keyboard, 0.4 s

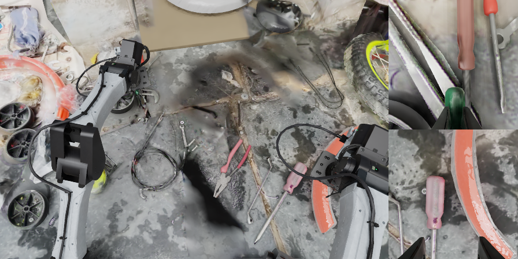R 334 687 184, 18 94 29, 84 1 -54, 42. L -207 817 543, -10 86 49, 97 -2 23, 11. Camera 859, 0 91 40, 100 0 0

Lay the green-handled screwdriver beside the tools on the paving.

L> d5 s5 e1 x11
